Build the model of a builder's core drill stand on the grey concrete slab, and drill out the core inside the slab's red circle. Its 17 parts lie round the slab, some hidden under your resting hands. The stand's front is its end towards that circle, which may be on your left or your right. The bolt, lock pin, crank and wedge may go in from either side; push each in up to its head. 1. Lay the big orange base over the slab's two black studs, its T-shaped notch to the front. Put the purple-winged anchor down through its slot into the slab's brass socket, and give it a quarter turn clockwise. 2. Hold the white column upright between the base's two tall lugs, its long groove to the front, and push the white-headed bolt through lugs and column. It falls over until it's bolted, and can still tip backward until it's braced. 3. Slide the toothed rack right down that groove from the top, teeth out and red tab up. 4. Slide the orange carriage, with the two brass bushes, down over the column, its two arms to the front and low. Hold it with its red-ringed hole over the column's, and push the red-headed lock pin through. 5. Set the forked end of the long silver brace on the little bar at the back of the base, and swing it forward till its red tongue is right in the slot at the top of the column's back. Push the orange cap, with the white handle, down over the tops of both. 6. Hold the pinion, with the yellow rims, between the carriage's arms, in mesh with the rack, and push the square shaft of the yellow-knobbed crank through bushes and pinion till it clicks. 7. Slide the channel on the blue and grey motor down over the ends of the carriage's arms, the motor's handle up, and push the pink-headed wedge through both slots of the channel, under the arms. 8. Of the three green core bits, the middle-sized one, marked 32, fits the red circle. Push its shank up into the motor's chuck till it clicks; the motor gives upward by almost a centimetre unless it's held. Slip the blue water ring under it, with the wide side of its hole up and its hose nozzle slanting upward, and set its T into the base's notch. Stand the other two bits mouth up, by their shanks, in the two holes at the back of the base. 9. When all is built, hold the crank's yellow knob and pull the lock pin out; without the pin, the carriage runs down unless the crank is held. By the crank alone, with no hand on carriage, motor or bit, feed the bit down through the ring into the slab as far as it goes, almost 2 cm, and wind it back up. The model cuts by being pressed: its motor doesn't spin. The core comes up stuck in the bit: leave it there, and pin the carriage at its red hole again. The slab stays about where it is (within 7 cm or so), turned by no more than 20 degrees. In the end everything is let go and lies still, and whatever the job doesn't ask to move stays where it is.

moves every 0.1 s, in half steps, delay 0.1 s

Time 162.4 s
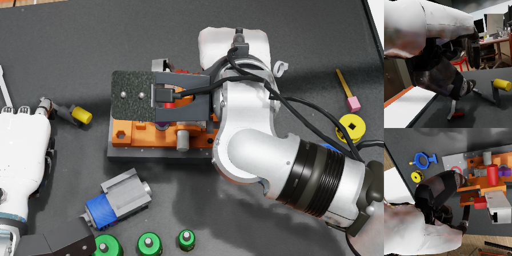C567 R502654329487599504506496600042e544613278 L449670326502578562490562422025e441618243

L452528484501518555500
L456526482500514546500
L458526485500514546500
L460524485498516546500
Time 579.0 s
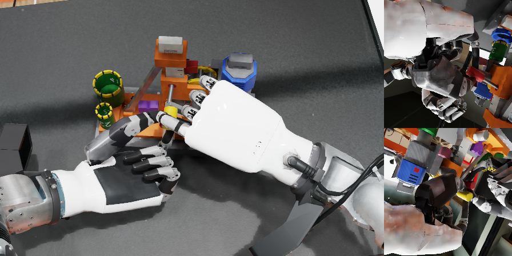C567 R494653315432552552439420502015e567629261 L497653319570471565455411508014e458618262

R494512501 L499494506
R494512499 L499492508
R494512499 L499492508
R494512499 L499492508
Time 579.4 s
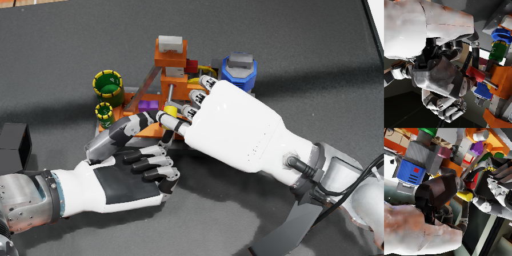C567 R493653315432552552440420502015e566629261 L497653319570471565455411509014e458618262

R494514499 L499492508
R496514499 L499492508
R494512499 L499492508
R494512499 L499492508
R496512499 L499492508
R496512499 L499492506
R494512499 L499492508
R494512499 L499492508
R496512499 L499492508
R494512499 L499492506
R494512499 L499492508
R498508500 L500492502498500502492
R502502500 L498492498492500501492
R506498501 L499492496488498500492
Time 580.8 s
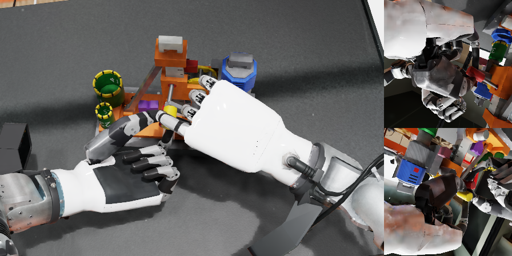C567 R494652316433552552439420502015e567629261 L497653319570473566455411511014e459615264

R508496501 L501492496488496500492
R508496501 L501492496489494495492
R508496501 L496494498487492490492
R506498501 L498488502494494501492
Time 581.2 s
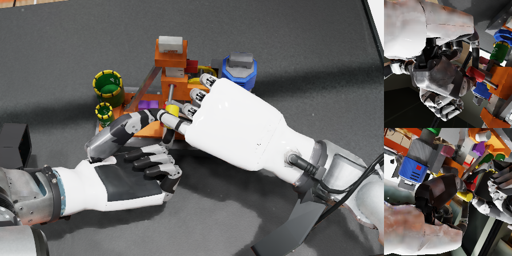C567 R494652315434554552437422502015e568628261 L498652319568476570454413515014e462608268

R506498501 L498484504498492516492
R504500501 L494492503498494502492
L489492505497496477492
L495482507502498488492
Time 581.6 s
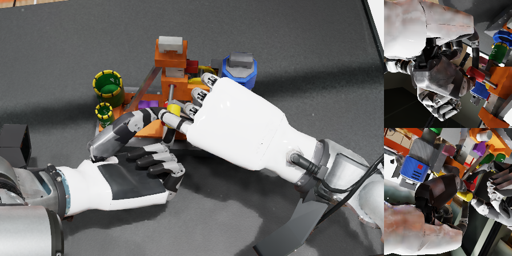C567 R495652315434554552437422502015e568628261 L498651320564477573450415517014e465604271

L497478510508500519492
L491490505500498514492
L489490505498496486492
L491484507501498480492
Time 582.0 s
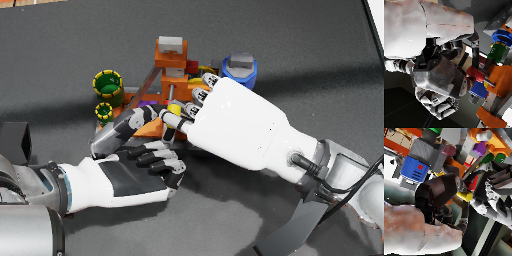C567 R495652315434554552438422502016e568628261 L498651320565479573453413517014e464605270

L493484507503500490492
L491486505
L491486505
L490488503
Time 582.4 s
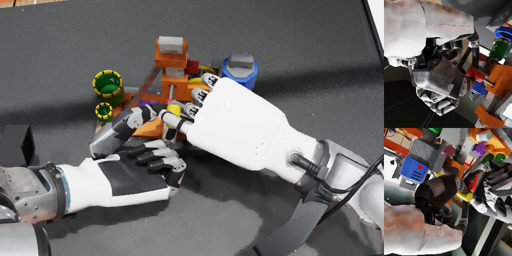C567 R495652315434554552438422502016e568628261 L498651321565478573452414517014e461609268

L492486503
L491488505
L492490503
L493490505
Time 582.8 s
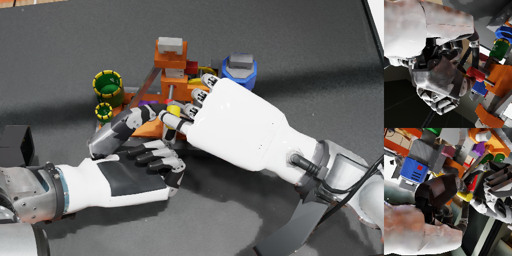C567 R495652315434554552438422502016e568628261 L498651321565477573451415517014e461609268

L494490503
L493492505
L494492503
L493490505
L494494503
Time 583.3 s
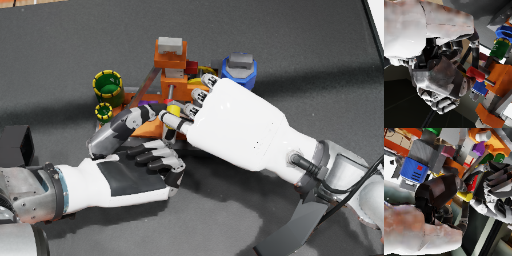C567 R495652315434554552438422502016e568628261 L498651321565477573451415517014e461609268

L493492505
L493492505
L493492505
L493492505
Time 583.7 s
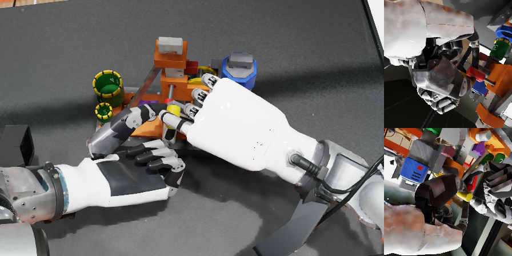C567 R495652315434554552438422502016e568628261 L498651321565477573451415517014e461609268

L494492503
L494494503
L494494503
L496494503
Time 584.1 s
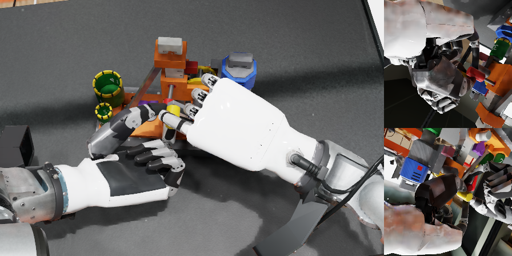C567 R495652315434554552438422502016e568628261 L498651321565477573450415517014e461609268

L496494503
L494494503
L496496503
L496496503
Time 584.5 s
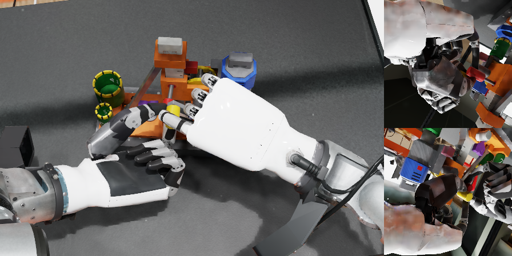C567 R495652315434554552438422502016e568628261 L498650321564477573450415517014e462608268

L495494505
L496496503506496503492
R502500500 L498496504510492503492
R502498500 L497498508506492501492
L497500510503494494492
L498496514502498498492
